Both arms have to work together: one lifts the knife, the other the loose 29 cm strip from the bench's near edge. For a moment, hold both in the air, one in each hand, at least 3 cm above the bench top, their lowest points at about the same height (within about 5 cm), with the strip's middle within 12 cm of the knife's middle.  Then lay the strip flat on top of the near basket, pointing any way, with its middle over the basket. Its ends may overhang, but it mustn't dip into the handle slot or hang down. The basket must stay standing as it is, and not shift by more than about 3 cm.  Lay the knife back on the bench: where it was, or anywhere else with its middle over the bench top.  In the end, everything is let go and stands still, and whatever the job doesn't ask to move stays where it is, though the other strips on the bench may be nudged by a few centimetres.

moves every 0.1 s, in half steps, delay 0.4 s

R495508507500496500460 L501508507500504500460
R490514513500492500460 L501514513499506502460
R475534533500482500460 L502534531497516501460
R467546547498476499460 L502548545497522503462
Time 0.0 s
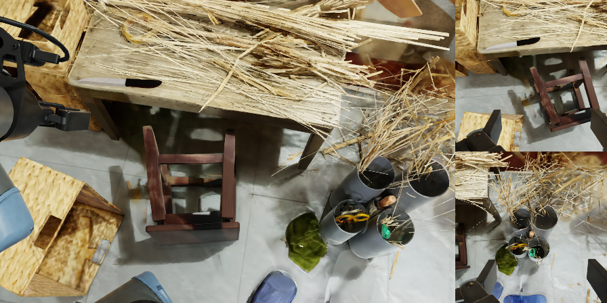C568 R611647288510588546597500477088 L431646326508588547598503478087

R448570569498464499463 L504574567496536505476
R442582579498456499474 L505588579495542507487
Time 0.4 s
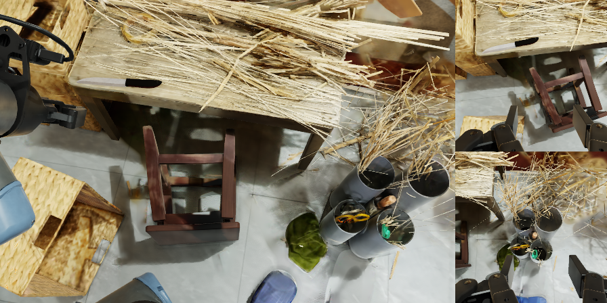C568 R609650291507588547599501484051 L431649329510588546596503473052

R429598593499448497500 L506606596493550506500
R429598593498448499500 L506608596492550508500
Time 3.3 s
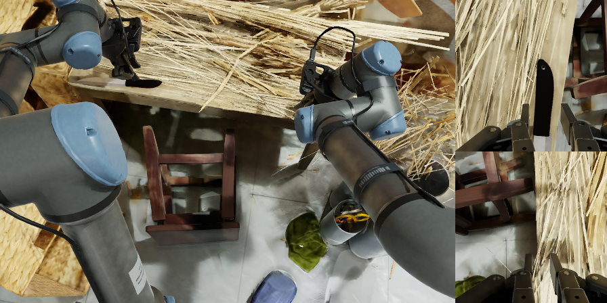C568 R547741375458590508520500598019 L436738403526596499499500400034

R506528501 L511532496500506500500
R504516500 L501530498
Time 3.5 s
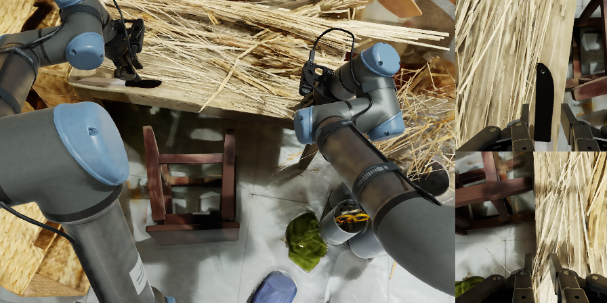C568 R547744375458590508520500598019 L438740403526596499496500400034

R503514499 L501530498
R503508499 L498528499
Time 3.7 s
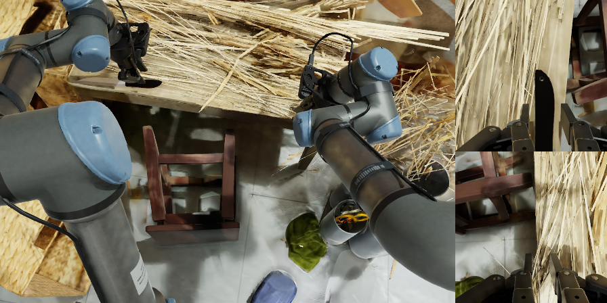C568 R547748375458590508520500598019 L440743403526597498492500400034

R501506498 L498524499
L498514499
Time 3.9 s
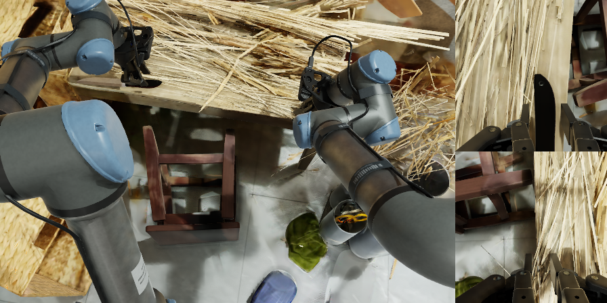C568 R548750376458590508520500598019 L441745403526597497491500400034

L498508499
hold
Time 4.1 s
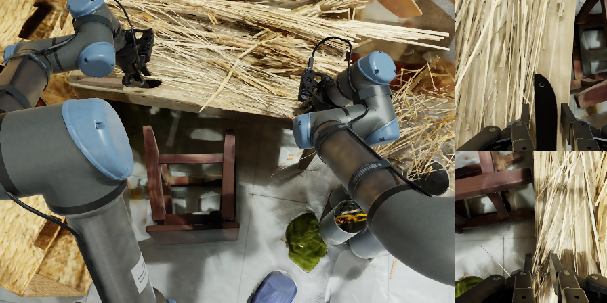C568 R548751376458590508520500598019 L441748403526597497491500400034

hold
hold
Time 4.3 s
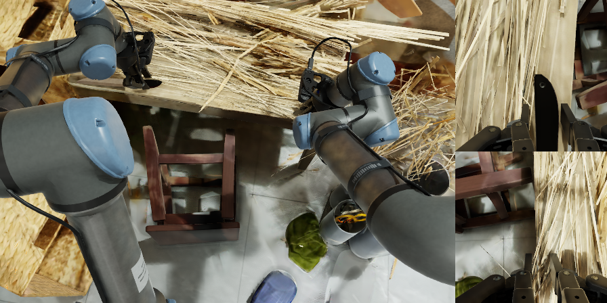C568 R548751376458590508520500598019 L441750403526597497491500400034

hold
L498500499500500500466
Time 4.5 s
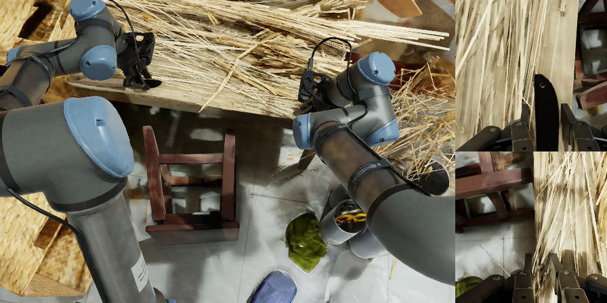C568 R548751376458590508520500598019 L441750403526597497491500400034

R503502499 L498500499500500500466
R503502499500500500480 L498500499500500500466
R503502499500500500480 L500500500500500500475
R501502498500500500481 L500500500500500500475
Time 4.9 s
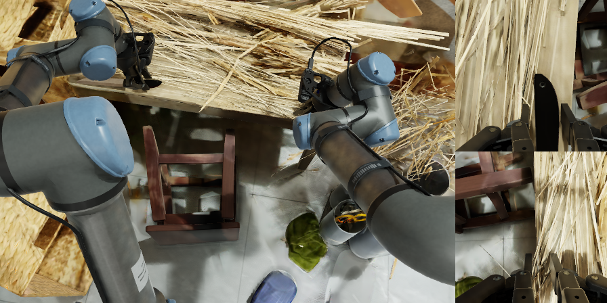C568 R548751376458590508520500598019 L441751403526597497491500400034

R500496500 L500498500500500500475
R501496503
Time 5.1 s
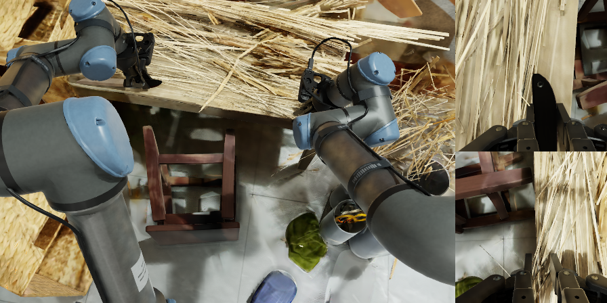C568 R548751376458590508520500598019 L441751403526597497491500400024

hold
hold
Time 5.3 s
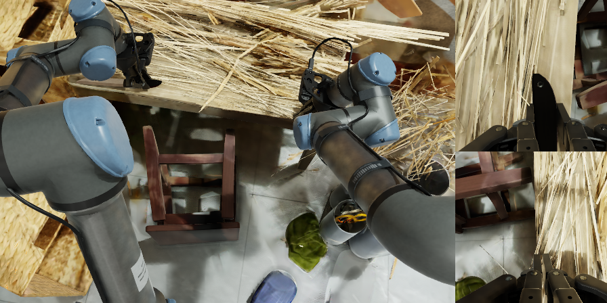C568 R548751376458590508520500598002 L441751403526597497491500400024

hold
hold
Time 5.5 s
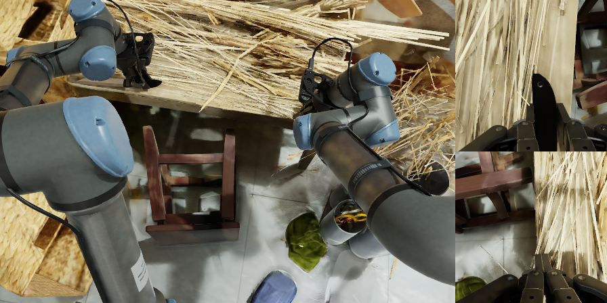C568 R548751375458590508520500598001 L441751403526597497491500400024

hold
hold
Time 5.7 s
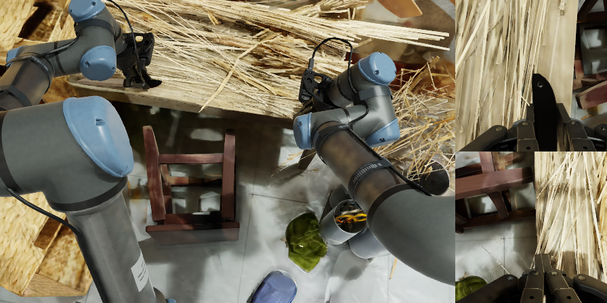C568 R548751376458590508520500598001 L441751403526596497491500400024

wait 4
R505494498 L501494494
R511490496 L498486488
R513480495501500503499 L498464488
R512476492500500504499 L498448495
R501452492501498507499 L505434509500502500490
R491434492501496507499 L511432520499506497490
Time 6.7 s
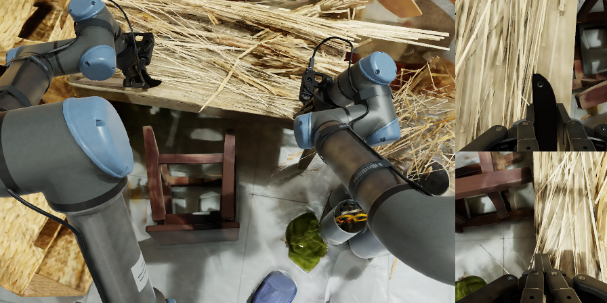C568 R549750376458590508520500598001 L441750402526597497491500400024

R439440504 L521442537500510496490
R398460519 L527456544500514491490
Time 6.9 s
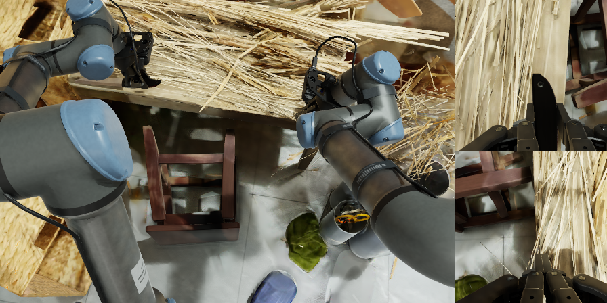C568 R550749375457590509520500598001 L441746401526596497491500400024

R356482529499500497499 L526478542499512493490
R350492533 L520488530499510493490
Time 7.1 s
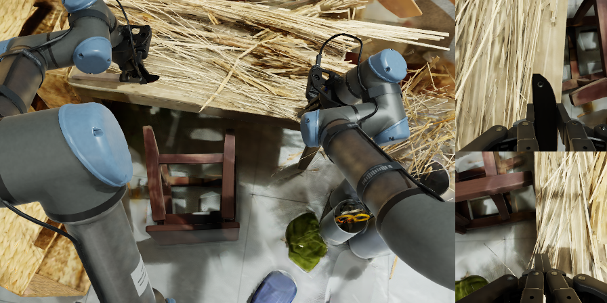C568 R550744375455589509519500598001 L441740402526596497490500400024

R344496533 L511498516
R346496534499498497499 L507502505
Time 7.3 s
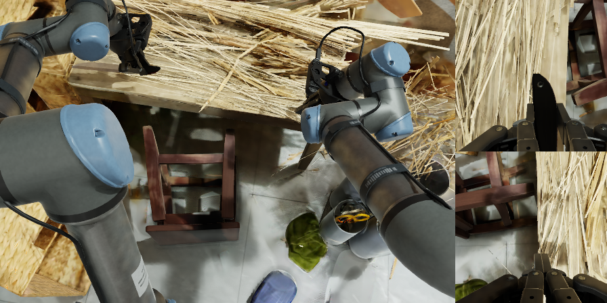C568 R545738375454588509518500598001 L443735406528596496487500401024

R347496532 L503504499
R346498534497498497499 L503504499
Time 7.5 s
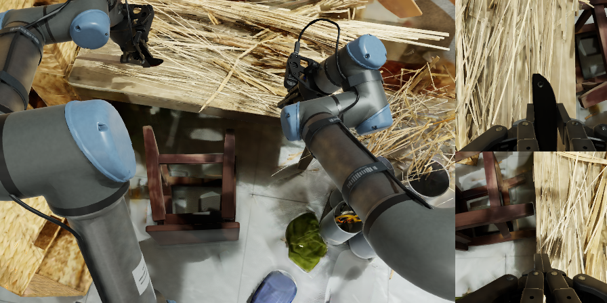C568 R532736378455589509518499598001 L445732409530595495483500401024

R349498532 L501504498
R351498531497500497499 L501504498
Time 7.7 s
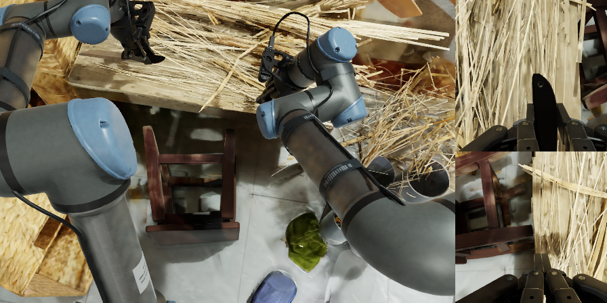C568 R518736381455589509518499598001 L446732411531595494482500402024

R373498526
R393500521
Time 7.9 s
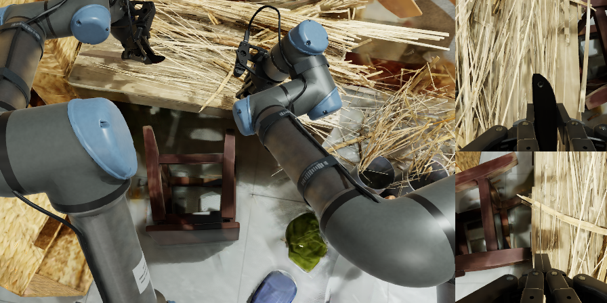C568 R504735385456589508517499599001 L446732411531595494481500402024

R429502513499500497499
R451504507
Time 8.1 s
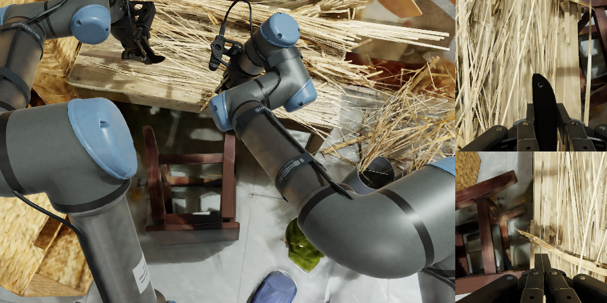C568 R490734388457590507517500599001 L446732411531595494481500402024

R480506502
R489506500
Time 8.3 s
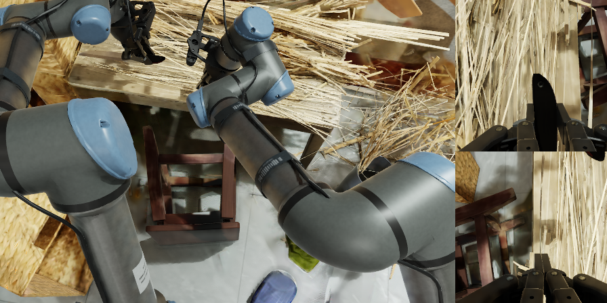C568 R479733390457590507517500599001 L446732411531595494481500402024

R496506498
R498506499
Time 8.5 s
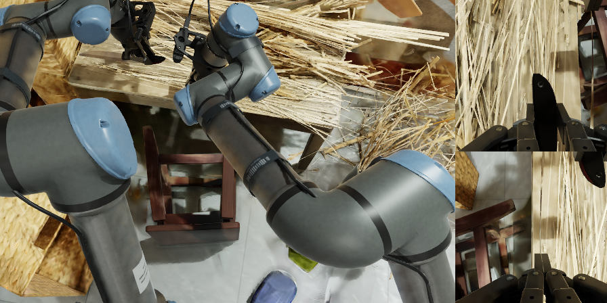C568 R473733392458590507517500599001 L446732411531595494481500402024

R498506499
R499506497
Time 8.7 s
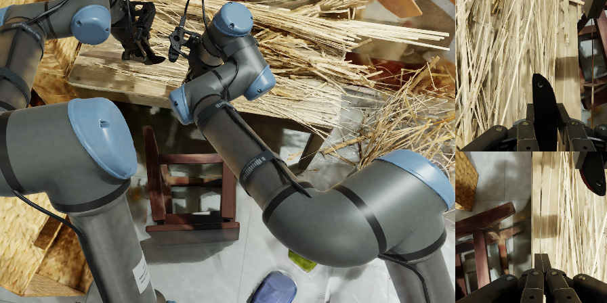C568 R471733392458591507517500599001 L446732411531595494481500402024

hold
hold
hold
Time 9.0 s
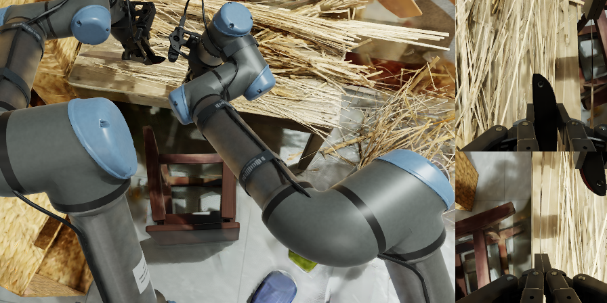C568 R471733392458591507517500599001 L446732411531595494481500402024

hold
R498500490 L498506495
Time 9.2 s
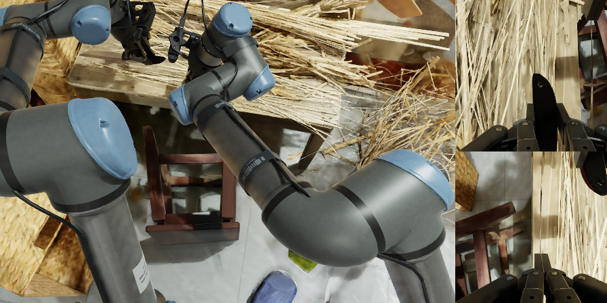C568 R471734392458591507517500599001 L446732410531595494481500402024

R495500481500496500499 L498512488499500502490
R490496457500492500499 L494528473500500504490
R487490440502488501499 L489534465501500507490
R481490413502486501499 L489544456503500508490
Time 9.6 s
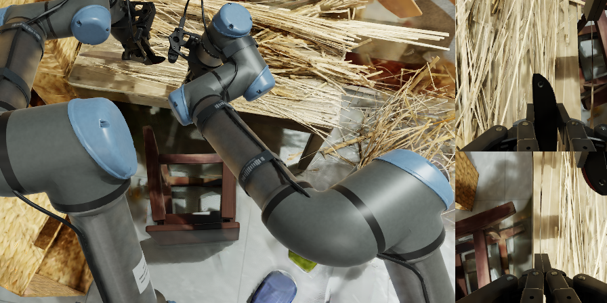C568 R471734392458591507517500599001 L446732410531595494481500402024

R478490401502484501499 L489544456503500508490
R477490392500484500499 L490544467
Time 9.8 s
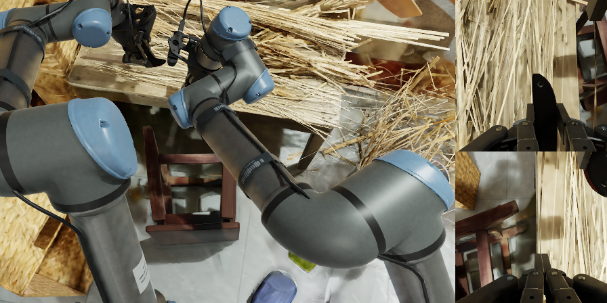C568 R470735389459591506516501599001 L446734409531595494481499402024

R477490392500484500499 L492542479
R480490404502484501499 L494534493
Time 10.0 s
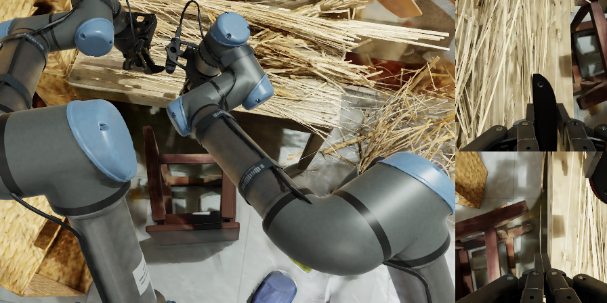C568 R469735383458591505512501599001 L445738405528596494481499402024

R482490416502486501499 L496532494
R487492444502490501499 L498522499
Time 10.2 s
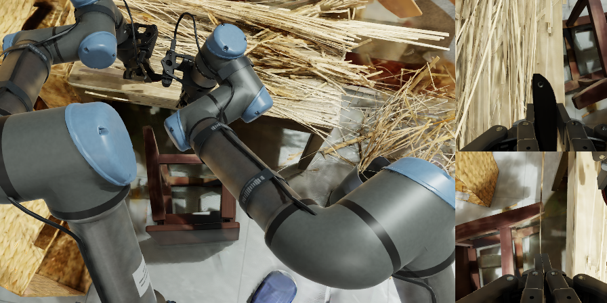C568 R467734374458591503507500600001 L444743401526596495481500402024

R491494461500494500499 L498518499
R496494485 L497508501
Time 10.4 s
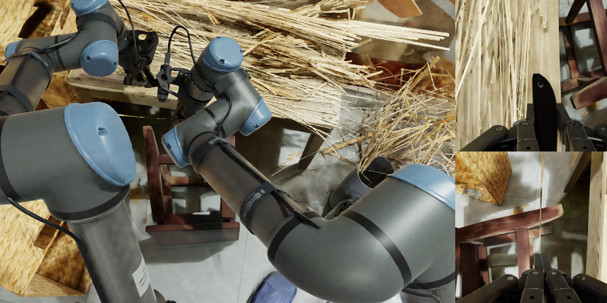C568 R465734364458591500502501600001 L444746400526597495481500402024

R499494493
R500494500
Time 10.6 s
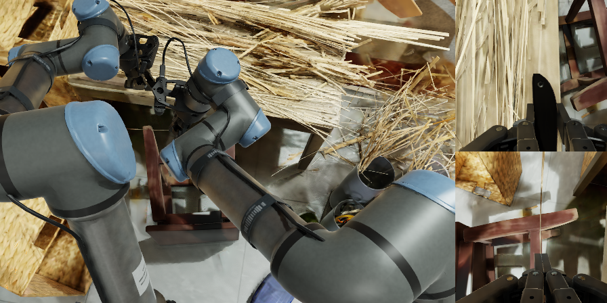C568 R464733357458591499498500600001 L444749400526597495481500402024

R500494500
R500494500
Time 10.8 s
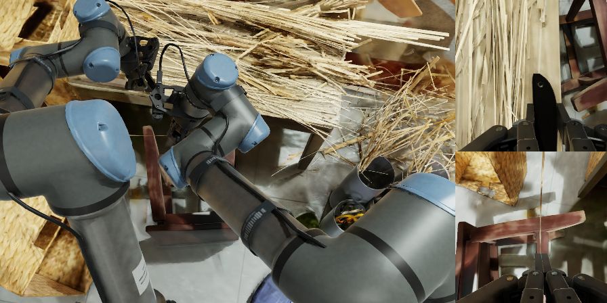C568 R463733354458591498497500600001 L444750399526597495481500402024

R500494500
hold
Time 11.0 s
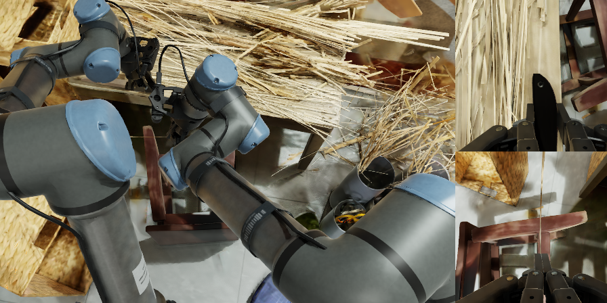C568 R463733354458591498496500600001 L444750399526597495481500402024

hold
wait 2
L500500500499500502514
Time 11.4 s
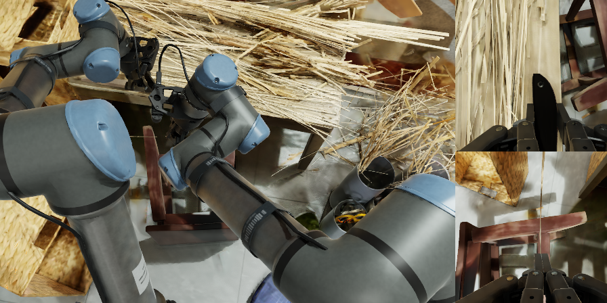C568 R463733354458591498496500600001 L443750399526597495481500402024

L500500500499500502509
L500500500500500500509
L503500499500500500505
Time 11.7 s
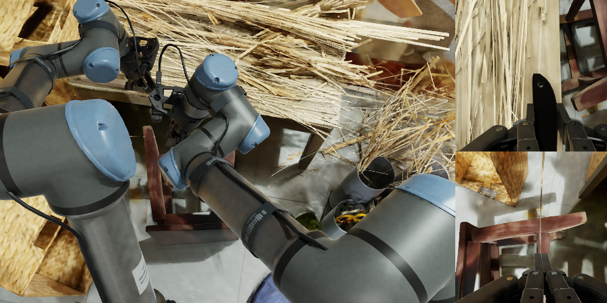C568 R463733354458591498496500600001 L443750400526597495481500402024

L503490499
L500480500
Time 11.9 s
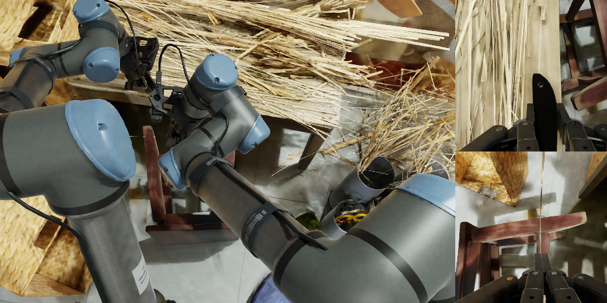C568 R463733354458591498496500600001 L443750400525597495481500402027

R491500496500498500499 L500452500
R482500492500496500499 L499432502503500499500
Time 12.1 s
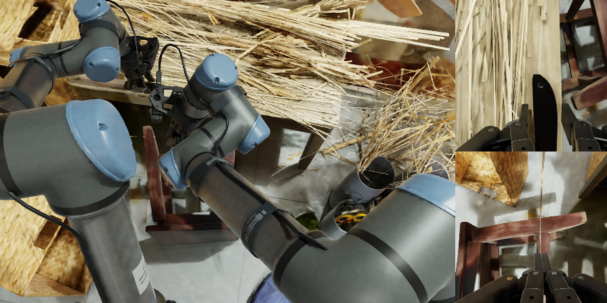C568 R463733354458591498496500600001 L443750400525597495481500402034

R456502481500488500499 L499398502510500498500
R439504474500484500499 L501378503515500496500
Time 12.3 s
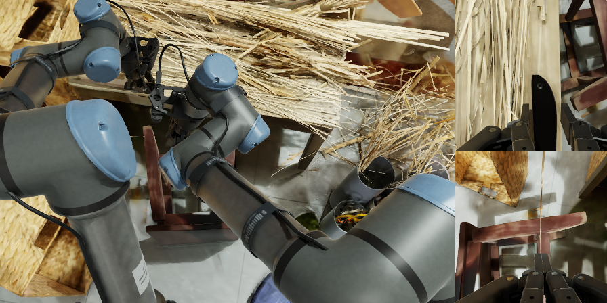C568 R463733354458591498496500600001 L443750399525597495481500402034

R411508459499476502499 L505360498519500495500
R396506453499472502499 L511358494519500495500
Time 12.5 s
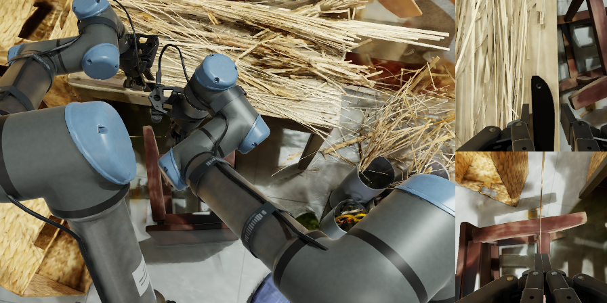C568 R462732353458591498496500600001 L443746399525597495481499402034

R382508446500468500499 L526360485521500496500
R380508446500468500499 L539362480521500496500
